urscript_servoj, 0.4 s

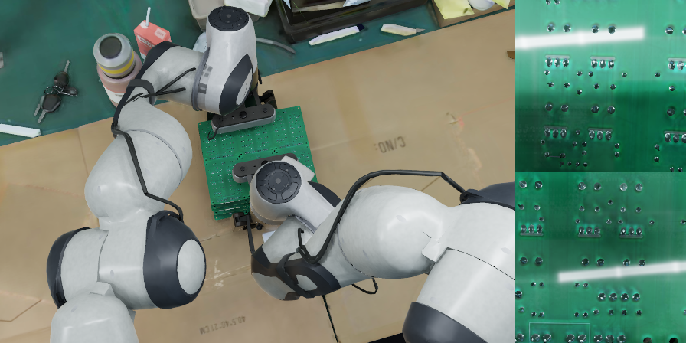R joints 52 24 -16 -137 7 165 36, 434 -18 9, 12 -2 -99, -7 -100 2, 88. L joints -8 63 -28 -66 24 117 148, 651 -24 6, -13 0 -99, 6 100 -1, 88. Camera 81 108 1266, 35 -10 -93, -28 -96 0
servoj([0.9135, 0.4232, -0.2786, -2.3989, 0.1142, 2.8755, 0.6198]) # right
rq_move(0) # right
servoj([-0.1381, 1.0955, -0.4870, -1.1497, 0.4264, 2.0377, 2.5808]) # left
rq_move(0) # left

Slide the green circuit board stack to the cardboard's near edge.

servoj([0.8586, 0.4456, -0.2500, -2.3570, 0.1290, 2.8808, 0.5810]) # right
servoj([-0.1135, 1.0752, -0.5264, -1.2320, 0.4753, 2.0594, 2.5363]) # left
